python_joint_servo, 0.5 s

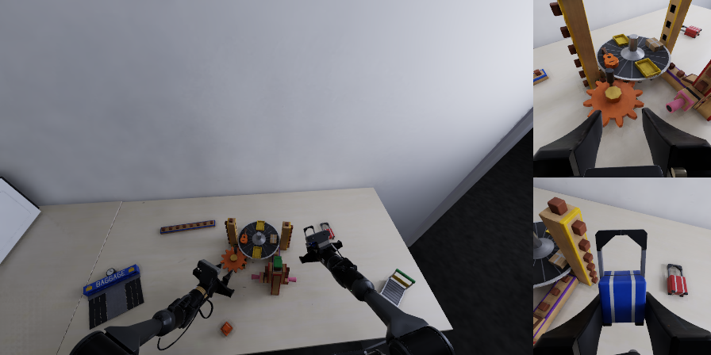R joints 15 85 -41 -21 3 14, 375 -208 159, 74 17 -65, 32 -94 11, 40. L joints -28 86 -18 5 -32 -5, 296 133 118, 74 -44 -51, -50 -86 2, 44. Camera -40 7 971, 69 -4 -72, -3 -100 2
right.servo_j([0.254, 1.477, -0.708, -0.362, 0.046, 0.245])
right.gripper.move(0.040)
left.servo_j([-0.491, 1.501, -0.312, 0.091, -0.558, -0.088])
left.gripper.move(0.044)

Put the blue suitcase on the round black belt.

right.servo_j([0.364, 1.456, -0.689, -0.370, -0.216, 0.230])
right.gripper.move(0.027)
left.gripper.move(0.045)
